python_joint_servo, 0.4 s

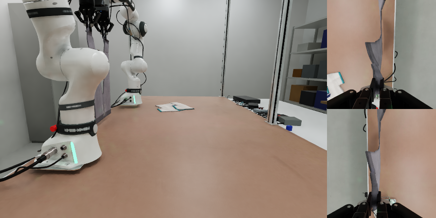R joints 75 -25 20 -103 8 79 5, -102 -136 546, 0 0 -100, 100 2 0, 12. L joints -113 -18 6 -100 2 82 -17, -107 106 546, 0 0 -100, -100 -1 1, 11. Camera 331 -1159 340, -4 98 -21, 100 4 0
right.servo_j([1.316, -0.434, 0.357, -1.791, 0.142, 1.386, 0.080])
right.gripper.move(0.012)
left.servo_j([-1.966, -0.313, 0.097, -1.745, 0.037, 1.428, -0.300])
left.gripper.move(0.011)

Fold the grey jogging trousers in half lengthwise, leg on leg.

right.servo_j([1.297, -0.465, 0.324, -1.869, 0.136, 1.429, 0.021])
right.gripper.move(0.000)
left.servo_j([-1.957, -0.352, 0.134, -1.827, 0.054, 1.474, -0.260])
left.gripper.move(0.000)
